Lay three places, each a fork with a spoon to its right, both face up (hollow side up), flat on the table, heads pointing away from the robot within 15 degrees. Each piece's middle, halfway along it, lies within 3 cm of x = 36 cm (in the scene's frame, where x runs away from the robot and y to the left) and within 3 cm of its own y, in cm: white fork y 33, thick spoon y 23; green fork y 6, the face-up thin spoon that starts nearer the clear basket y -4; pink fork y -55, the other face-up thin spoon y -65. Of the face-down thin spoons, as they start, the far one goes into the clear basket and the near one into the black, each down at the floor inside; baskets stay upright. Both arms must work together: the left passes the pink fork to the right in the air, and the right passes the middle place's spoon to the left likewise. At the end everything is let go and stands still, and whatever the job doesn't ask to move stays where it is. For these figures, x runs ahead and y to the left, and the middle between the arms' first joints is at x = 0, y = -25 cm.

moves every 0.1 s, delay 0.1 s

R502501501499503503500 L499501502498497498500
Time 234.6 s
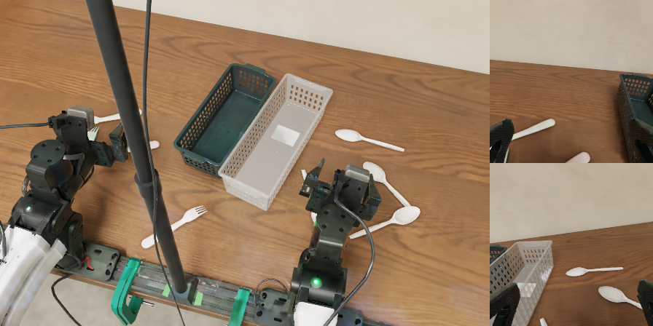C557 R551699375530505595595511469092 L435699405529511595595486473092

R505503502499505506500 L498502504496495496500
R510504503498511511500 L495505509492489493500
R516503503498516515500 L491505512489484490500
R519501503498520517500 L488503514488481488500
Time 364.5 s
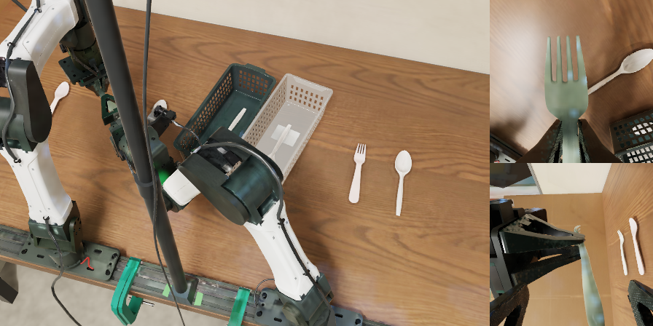C557 R434698412443499582497600500078 L428703427501600498580500561014

R500504501
R499502500
hold
hold
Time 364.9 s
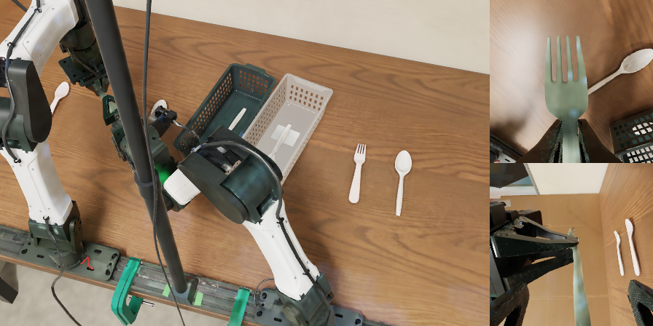C557 R434699412442500582498600499078 L428703427501600498580500561014

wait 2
R504500503500503500500
R507500505500505500500
R508500505500505500500
R507500505500505500500
R506500504500504500500
R504500503500503500460
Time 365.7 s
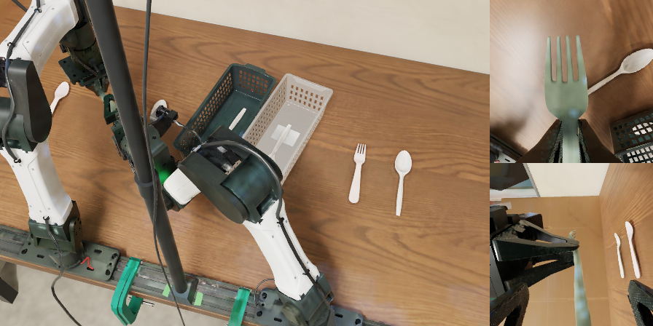C557 R435699413444500583498600499078 L428703427501600498580500561014

R504500502500503500460
R504500502500503500460
R504500502500503500462
R503500501500502500472
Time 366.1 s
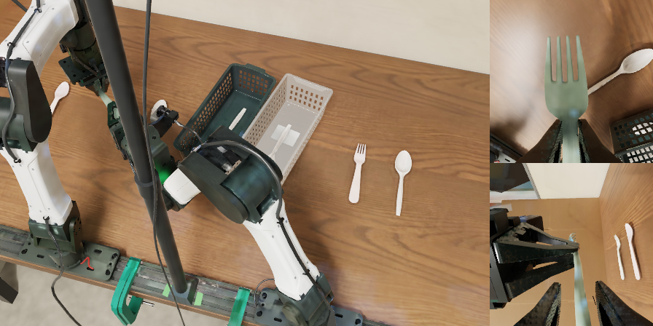C557 R435700413445500584498600499007 L428703427501600498580500561014

R502499501500501500494
R502499501500501500494
R502499501500501500494
R501499501 L500500500500500500540
L500500500500500500540
L500500499500500500531
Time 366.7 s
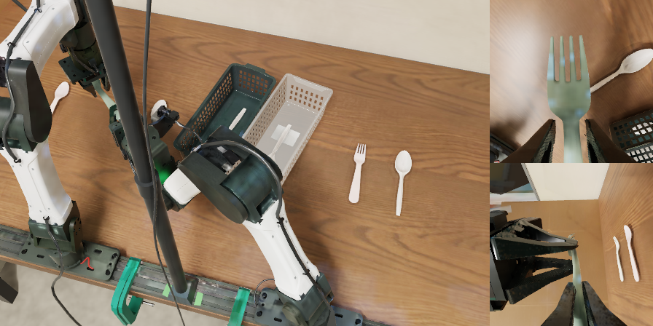C557 R436700414446500584499600499007 L428703427501600498580500561039

L500500500500500500506
R499498499
R498498499
R499498499
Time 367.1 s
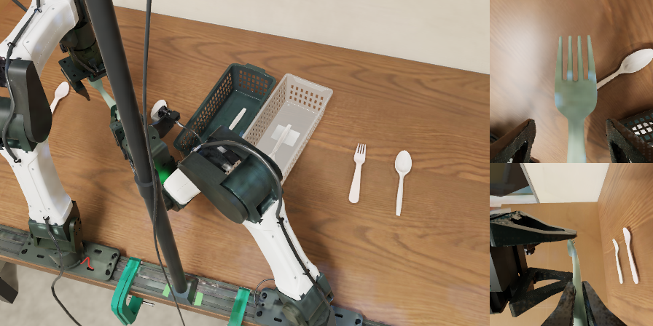C557 R436700414447500585499600499007 L428703427501600498580500561057

R498498499
R498498499513499481494 L501500500500501500500
R499498499525499462494 L502500500499503499500
R499498499535500446494 L502501501499504499500
R499498499540500438494 L503501502499505499500
R499498499542500434494 L504501502499506499500
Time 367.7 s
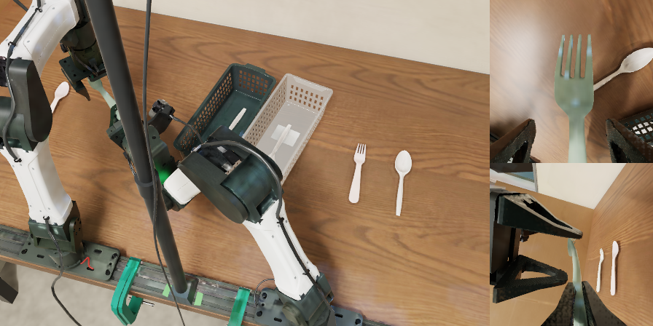C557 R435700413447500585531593519007 L428703427501600497580500560057

R499498499543500432494 L505500501499507499500
R498498499544499432494 L505500501499507499500
R498498499544499431494 L505500501499507498500
R499499499544499431494 L504500502499507498500
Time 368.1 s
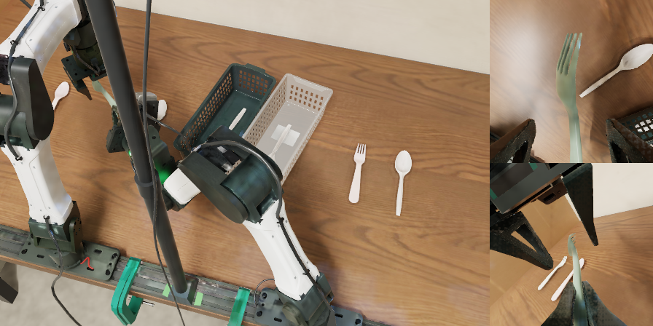C557 R434702413446501584576543549007 L429703427501600497583501556057

R499498499544500431494 L505500501499508498500
R499499499544500431494 L506501501499508498500
R499498499544500431494 L506501501499508498500
R499499499544500430494 L505500501499506498500
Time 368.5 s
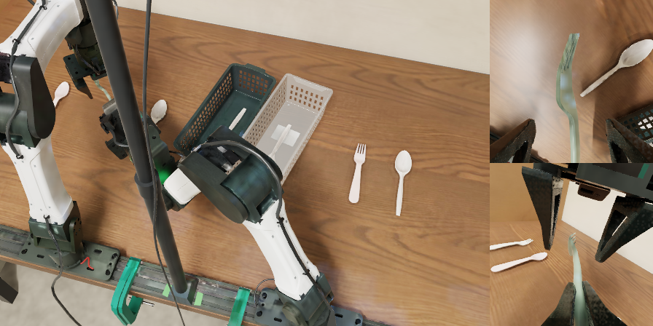C557 R435704413446501584579466552007 L429703427501600496586501552057

R498499499544499431494 L504500501499504498500
R498499498544499431494 L504500500499503498500
R499499499544499431494 L503500500499503498500
R499499499532500450494 L503500500499503498500
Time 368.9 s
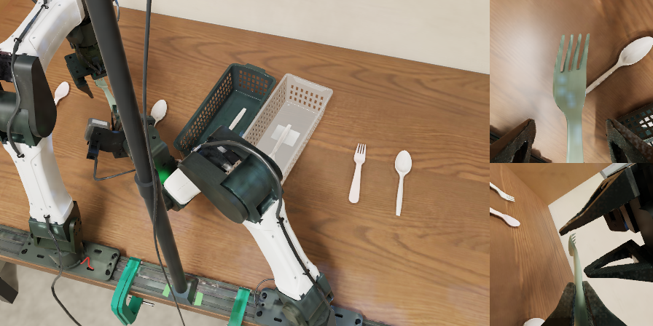C557 R436705414446502584534409525007 L430703428501600495587502549057

R499499499520500469494 L503500500
R499499499511499484494 L502500500
R499499499506499492494
R499499499503499496494
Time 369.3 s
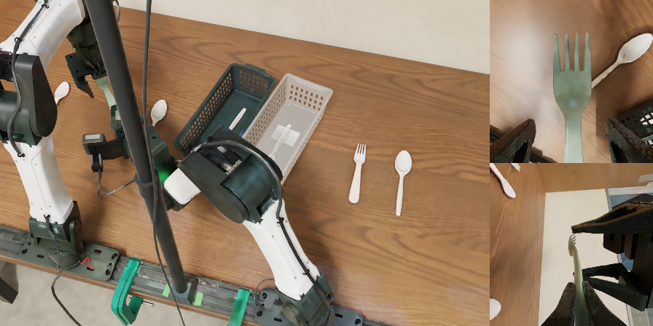C557 R437705414446502584503400504007 L430703428501600495588501547057

R499499499
hold
hold
hold
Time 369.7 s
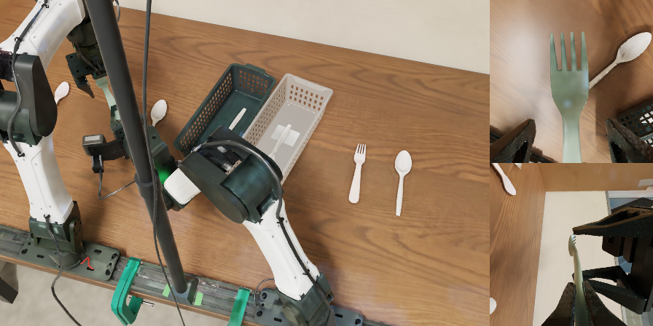C557 R437705414446502584499400502007 L430703428502600494588501547057

hold
L500503499
L500506499
L500506498
L500506497
L500505497
L500505498
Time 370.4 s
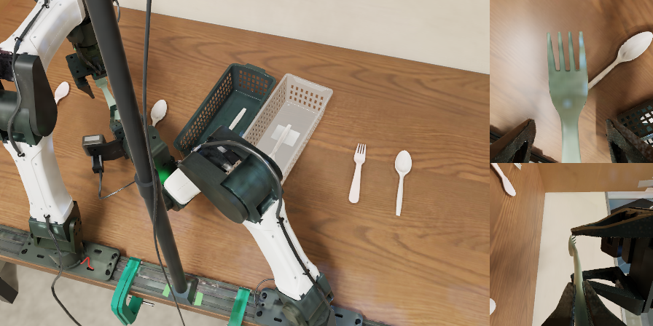C557 R437705414445502584499400502007 L430703428502600494588501547057

L500505498
L500503498
hold
hold
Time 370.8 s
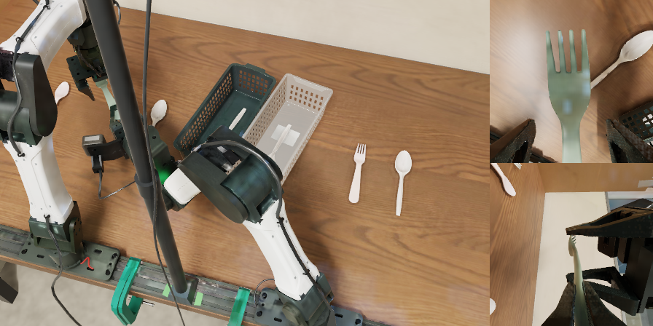C557 R437705414445502584500400502007 L430705427502600493588502547057

hold
hold
hold
hold
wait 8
